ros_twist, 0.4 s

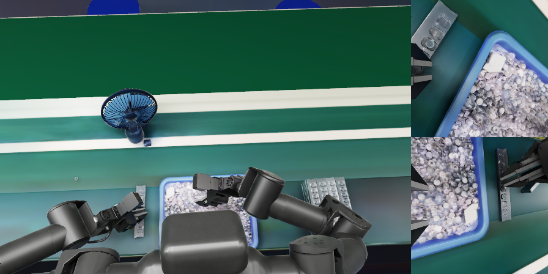R 274 -1 84, 6 60 -80, 100 -10 0, 37. L 231 208 34, 27 -47 -84, -87 -49 0, 11. Camera 18 -2 1214, 39 -2 -92, -4 -100 1

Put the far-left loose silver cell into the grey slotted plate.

right_twist: {linear: {x: 0.001, y: 0.000, z: 0.002}, angular: {x: 0.00, y: -0.01, z: 0.00}}
right_gripper: {position: 0.038}
left_twist: {linear: {x: 0.003, y: -0.002, z: -0.010}, angular: {x: 0.00, y: -0.01, z: 0.00}}
left_gripper: {position: 0.007}
